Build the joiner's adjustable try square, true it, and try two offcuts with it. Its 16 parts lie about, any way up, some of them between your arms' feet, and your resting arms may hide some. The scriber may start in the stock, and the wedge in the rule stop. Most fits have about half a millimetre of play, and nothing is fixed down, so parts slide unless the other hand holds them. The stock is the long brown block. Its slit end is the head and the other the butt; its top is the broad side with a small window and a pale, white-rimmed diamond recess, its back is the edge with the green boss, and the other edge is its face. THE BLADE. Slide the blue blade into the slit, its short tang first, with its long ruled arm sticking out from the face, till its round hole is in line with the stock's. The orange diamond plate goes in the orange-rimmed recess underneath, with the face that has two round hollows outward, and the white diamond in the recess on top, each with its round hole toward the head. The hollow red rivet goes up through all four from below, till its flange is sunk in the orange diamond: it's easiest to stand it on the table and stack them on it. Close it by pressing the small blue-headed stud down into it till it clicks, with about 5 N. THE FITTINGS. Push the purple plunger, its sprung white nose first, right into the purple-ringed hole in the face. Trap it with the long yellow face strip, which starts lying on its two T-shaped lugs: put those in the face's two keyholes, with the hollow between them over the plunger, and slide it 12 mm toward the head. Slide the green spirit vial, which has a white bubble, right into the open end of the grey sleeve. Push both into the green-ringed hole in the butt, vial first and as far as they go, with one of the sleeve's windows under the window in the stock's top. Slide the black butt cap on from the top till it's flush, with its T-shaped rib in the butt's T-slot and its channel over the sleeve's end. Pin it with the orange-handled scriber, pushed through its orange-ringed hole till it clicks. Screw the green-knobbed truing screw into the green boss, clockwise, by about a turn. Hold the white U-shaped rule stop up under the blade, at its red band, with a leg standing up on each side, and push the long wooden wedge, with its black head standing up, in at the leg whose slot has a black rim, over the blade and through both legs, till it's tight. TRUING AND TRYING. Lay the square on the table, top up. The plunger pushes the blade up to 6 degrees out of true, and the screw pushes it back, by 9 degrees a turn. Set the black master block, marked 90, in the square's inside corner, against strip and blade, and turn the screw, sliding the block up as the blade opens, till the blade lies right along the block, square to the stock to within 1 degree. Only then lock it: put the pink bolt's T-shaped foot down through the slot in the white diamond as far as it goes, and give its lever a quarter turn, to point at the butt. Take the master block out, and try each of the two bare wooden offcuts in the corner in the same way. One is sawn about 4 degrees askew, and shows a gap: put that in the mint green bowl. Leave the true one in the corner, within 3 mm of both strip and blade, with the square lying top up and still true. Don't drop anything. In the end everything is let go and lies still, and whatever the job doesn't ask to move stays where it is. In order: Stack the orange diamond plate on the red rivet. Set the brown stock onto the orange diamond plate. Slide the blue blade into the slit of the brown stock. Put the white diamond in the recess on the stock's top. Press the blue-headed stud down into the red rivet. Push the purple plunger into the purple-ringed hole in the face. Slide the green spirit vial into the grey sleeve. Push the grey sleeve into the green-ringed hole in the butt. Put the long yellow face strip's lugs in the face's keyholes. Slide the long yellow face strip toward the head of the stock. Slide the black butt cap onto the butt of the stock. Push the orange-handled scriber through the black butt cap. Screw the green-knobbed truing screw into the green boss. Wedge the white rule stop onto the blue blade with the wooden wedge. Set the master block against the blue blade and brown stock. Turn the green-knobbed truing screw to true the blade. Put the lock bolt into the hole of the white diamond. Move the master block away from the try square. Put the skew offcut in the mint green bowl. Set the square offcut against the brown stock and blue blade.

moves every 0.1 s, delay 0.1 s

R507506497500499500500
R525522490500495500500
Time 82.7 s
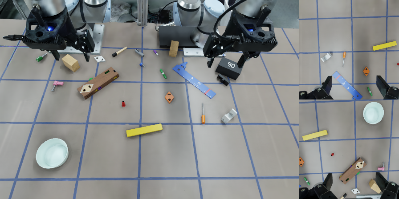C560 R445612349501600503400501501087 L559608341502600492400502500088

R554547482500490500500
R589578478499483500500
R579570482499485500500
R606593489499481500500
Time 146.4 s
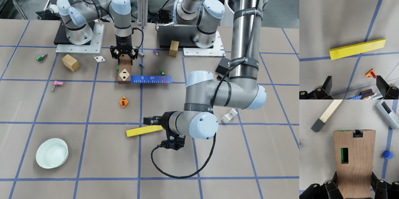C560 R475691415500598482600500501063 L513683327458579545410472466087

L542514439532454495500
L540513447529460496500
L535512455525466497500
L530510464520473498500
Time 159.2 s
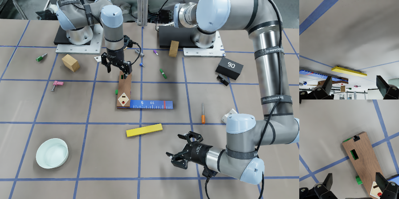C560 R465685392496599487587497451087 L528687306437564544443500418087

R469506530504547499500
R469507532504549499500
R469507534504550500500
R469508535504551500500
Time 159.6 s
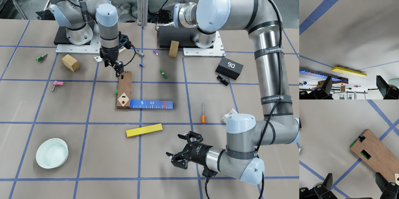C560 R458686399493600493561498421087 L528687306437564544443500418087

R470508536504552501500
R471508537503553502500
R472509537503553502500
R473509537503552503500
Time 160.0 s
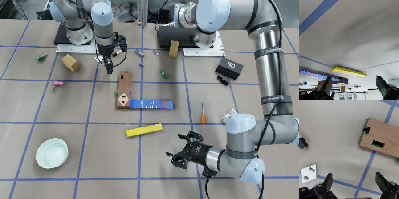C560 R452688406491600498527501404087 L528687306437564544443500418087

R474509537502551503500
R476510537502550504500
R478510536502548504500
R480510535502546505500
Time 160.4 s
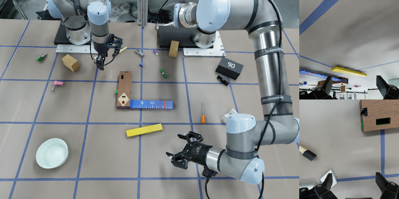C560 R446690415489599505485503401087 L528687306437564544443500418087

R481509533502544505500
R483509531502541505500
R484508529501538505500
R486508527501535505500
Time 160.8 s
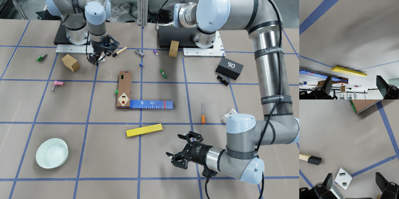C560 R441692423488599511446503416087 L528687306437564544443500418087

R488507525501531505500
R490507522501527504500
R492506518501523504500
R494505515501518503500
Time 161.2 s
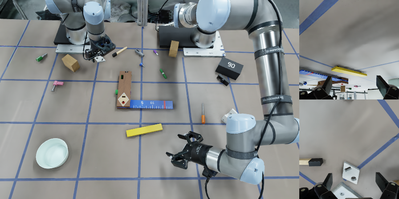C560 R439694428488598514428501430087 L528687306437564544443500418087

R495503511501513502500
R497502507501508501500
R498501505500505501500
R499501503
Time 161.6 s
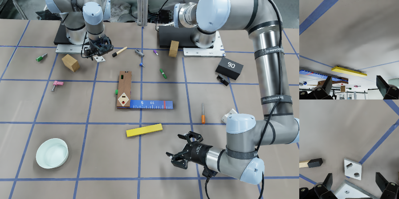C560 R437694431488598516420500440087 L528687306437564544443500418087

R500501502
hold
hold
hold
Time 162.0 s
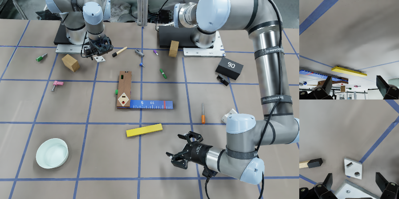C560 R437694432487598516419499441087 L528687306437564544443500418087

R500502500500499500469
R500504500500499500469
R500505499501499500469
R500505499
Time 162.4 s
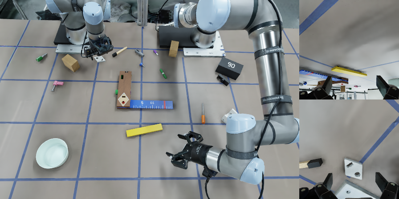C560 R437695432487598516419499441072 L528687306437564544443500418087

R500505499501499500484
R499505500
R499505500
R499505500
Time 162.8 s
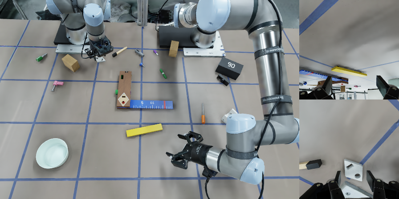C560 R437696432487598517420500440056 L528687306437564544443500418087

R499505500
R500504499
R500504500
R500504500
